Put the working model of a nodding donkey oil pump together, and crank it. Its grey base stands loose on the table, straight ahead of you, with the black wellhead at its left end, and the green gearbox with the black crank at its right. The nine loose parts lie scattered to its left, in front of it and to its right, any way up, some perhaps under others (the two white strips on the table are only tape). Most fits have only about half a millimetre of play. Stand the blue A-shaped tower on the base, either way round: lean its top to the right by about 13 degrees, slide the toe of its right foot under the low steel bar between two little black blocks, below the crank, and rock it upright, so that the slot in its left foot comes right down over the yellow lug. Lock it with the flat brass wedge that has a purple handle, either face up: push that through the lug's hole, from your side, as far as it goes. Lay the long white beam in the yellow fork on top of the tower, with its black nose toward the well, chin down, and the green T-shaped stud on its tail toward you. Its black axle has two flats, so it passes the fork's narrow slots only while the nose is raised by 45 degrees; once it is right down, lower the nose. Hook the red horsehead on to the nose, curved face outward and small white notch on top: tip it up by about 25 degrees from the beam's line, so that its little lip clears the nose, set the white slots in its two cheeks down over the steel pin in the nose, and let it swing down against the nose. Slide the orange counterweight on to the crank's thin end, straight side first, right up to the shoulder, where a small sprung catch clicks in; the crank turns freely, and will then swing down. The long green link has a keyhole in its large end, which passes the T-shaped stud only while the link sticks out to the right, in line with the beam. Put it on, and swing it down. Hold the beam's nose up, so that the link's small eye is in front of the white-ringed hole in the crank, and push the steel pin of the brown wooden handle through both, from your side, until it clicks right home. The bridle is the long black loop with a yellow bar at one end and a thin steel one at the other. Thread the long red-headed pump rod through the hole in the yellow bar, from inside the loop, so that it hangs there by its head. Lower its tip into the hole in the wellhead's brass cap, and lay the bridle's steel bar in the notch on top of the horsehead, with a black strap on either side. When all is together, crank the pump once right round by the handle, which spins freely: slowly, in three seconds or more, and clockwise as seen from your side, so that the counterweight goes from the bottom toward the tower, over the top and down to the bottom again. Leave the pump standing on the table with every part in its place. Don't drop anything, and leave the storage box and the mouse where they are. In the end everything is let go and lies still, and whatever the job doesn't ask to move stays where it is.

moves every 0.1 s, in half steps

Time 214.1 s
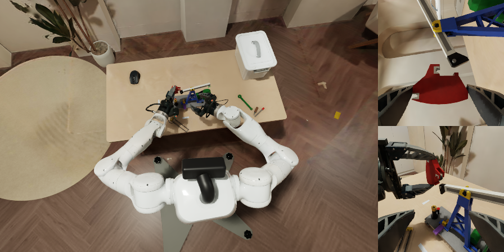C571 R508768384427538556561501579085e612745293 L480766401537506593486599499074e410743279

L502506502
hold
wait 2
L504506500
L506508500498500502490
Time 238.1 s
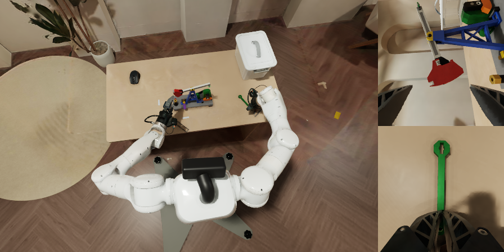C571 R603818397485597521580500559009e609729310 L477773388537501593496600500084e408743271

R498466502
R496462506
R496476506
R498488506
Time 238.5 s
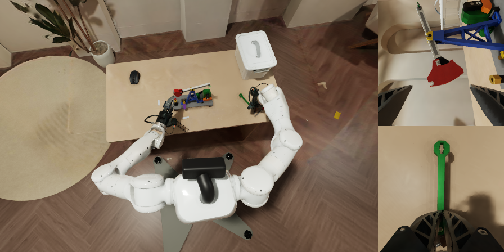C571 R603813397485597521580499560009e611727309 L477773388537501593496600500084e408743271

R498496504
R498496504
R498496504
R498496504
R498498502
hold
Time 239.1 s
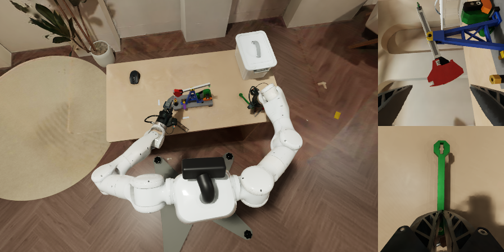C571 R603812398485597521580499560009e612727308 L477773388537501593496600500084e408744271

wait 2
R488484501510492492492 L522496503491500488500
R476468501523484487492 L546492504481500473500
R468462496527478485492 L562484503482502467500
R468462495525478485492 L560484503481500469500
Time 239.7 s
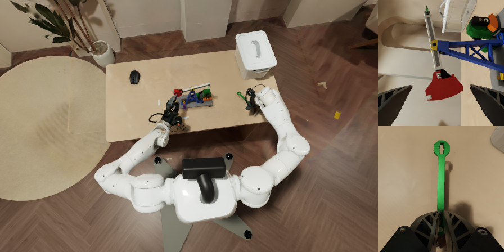C571 R599806399491593535572482566009e618726301 L485773389538507592513598487084e411747273

R468462495525478485492 L560484503481500469500
R470462497527478483492 L562482503481500469500
R470462495527478483492 L560484505481500469500
R468462495525478485492 L560484505481500469500
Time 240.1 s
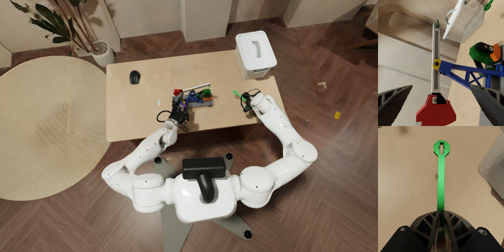C571 R593799399495587550560463571009e623724295 L496771389539511591532592475084e416751275

R472462497525480485492 L558484505481500469500
R470462497527480485492 L558482505481500469500
R470464495527480485492 L558484505481500469500
R470464495525480483492 L560484505481500469500e552536506
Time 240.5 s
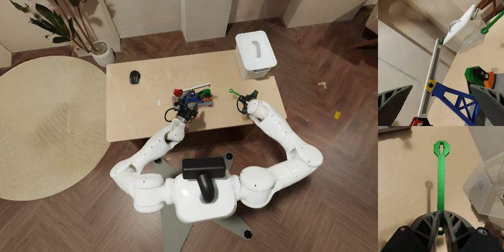C571 R588790399496576565545443569009e626722289 L507769390542515590550578463084e423757278

R470466493525478483492 L558486505481498469500e556536505
R470466493525478485492 L554490505480498467500
R474468493523480483492 L532494502487500481500
R472466495525480483492 L510498502496500496500
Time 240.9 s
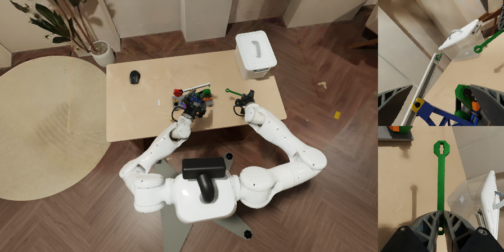C571 R581781399493560579525424560009e629720285 L518766391545518588564562455084e433763279

R470466495525480485492
R472468493525480485492
R472468493525480483492
R472470493523480483492
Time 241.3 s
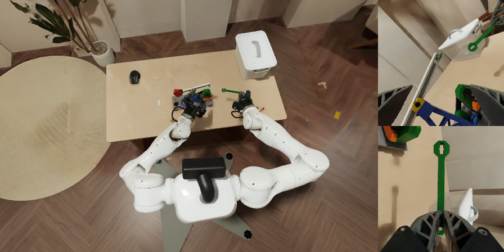C571 R575772399487545588507412546009e630718283 L518766391545518588564562455084e433763279

R472468495523480485492
R474466495525480483492
R474468495525480483492
R472468493525480485492
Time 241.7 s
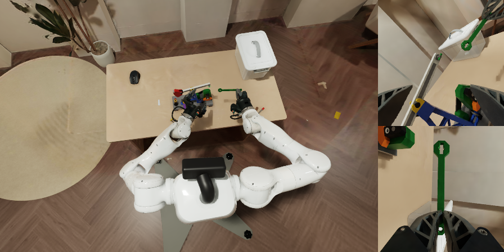C571 R569764399478529593491404528010e630717282 L518766391545518588564562455084e433763279

R474468495525482485492
R474468495525480483492
R474470497523480483492
R482472501521486487492
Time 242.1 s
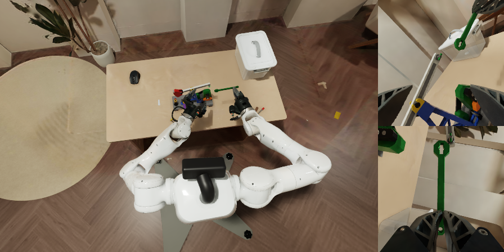C571 R563756398467515593477403508010e631717281 L518766391545518588564562455084e433763279

R488480501514490491492
R488490507508494494492
R491494514506496496492
R491496516504496498492
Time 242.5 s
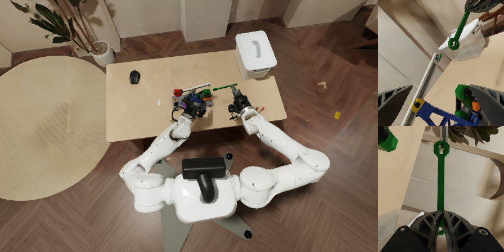C571 R561754400464511593473404501010e630718282 L518766391545518588564562455084e433763279

R495498514502498498492
R493496512504498496492
R493496512
R493498512502498498492
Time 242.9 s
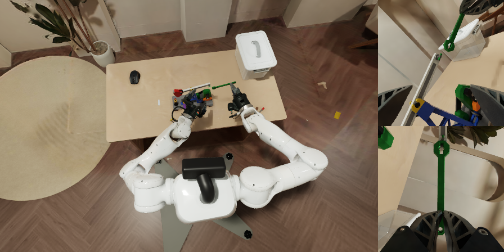C571 R559753402462509592472404498010e629719284 L518766391545518588564562455084e433763279

R496498508
R500500504
hold
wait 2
R494502502
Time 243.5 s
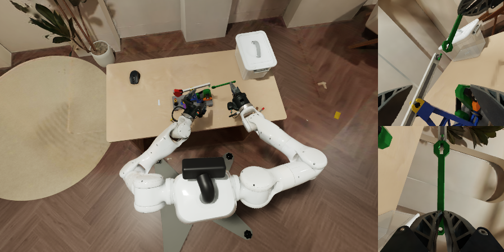C571 R559753403462509592471404497010e629719285 L518766391545518588564562455084e433763279

R488504501
R486504499
R486504499502500500492
R490504498
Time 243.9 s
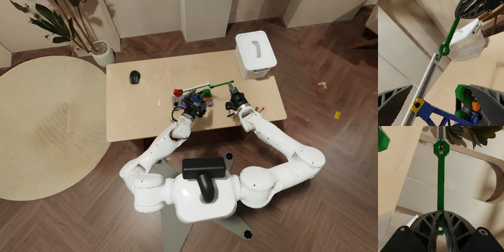C571 R556753403462508592471404496010e628721287 L518766391545518588564562455084e433763279

R490506498
R490508498
R486508497
R486506497
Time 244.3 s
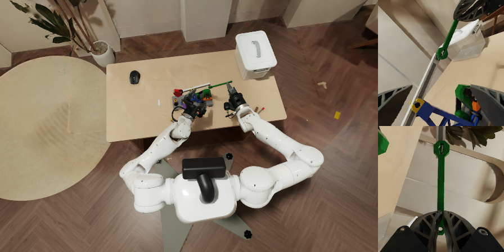C571 R554753403462507592471404496010e627722288 L518766391545518588564562455084e433763279

R490506498
R494504498
R498504504
R498502510
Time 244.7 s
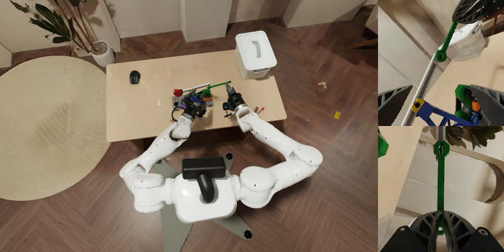C571 R552754404462508592471404496010e627722288 L518766391545518588564562455084e433763279

R500502510
R499500512
R499500514
R500498510
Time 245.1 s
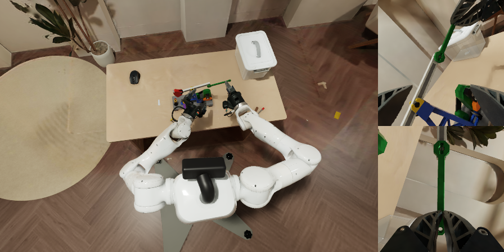C571 R552754406462508592471404496010e626723290 L518766391545518588564562455084e433763279

R498498510
R497498514
R499498512
R500498506
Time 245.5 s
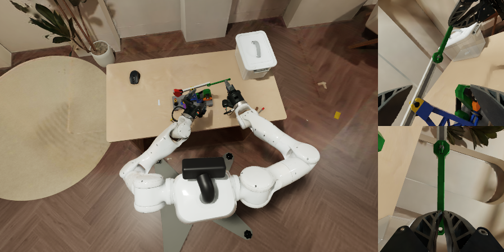C571 R552754408462508592471404496010e625724291 L518766391545518588564562455084e433763279

hold
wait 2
R500504500500502506492
R502510498499502512492
R504516496499504514492
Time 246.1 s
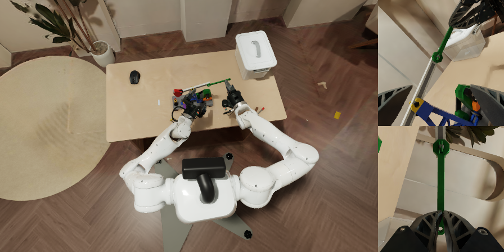C571 R552755408462506592476403496010e625725291 L518766391545518588564562455084e433763279

R504516496497504512492
R504516498497502514492
R504516498497500516492
R504518500497500518492
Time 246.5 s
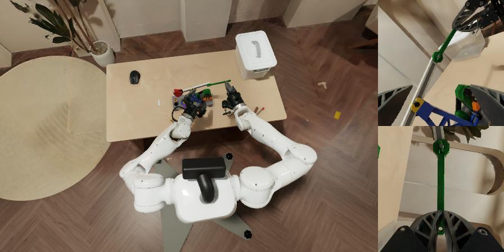C571 R553757408463503593487401498010e624727291 L518766391545518588564562455084e433763279

R502516500497500516492
R502518500497500514492
R502518498497500516492
R502518498497500516492
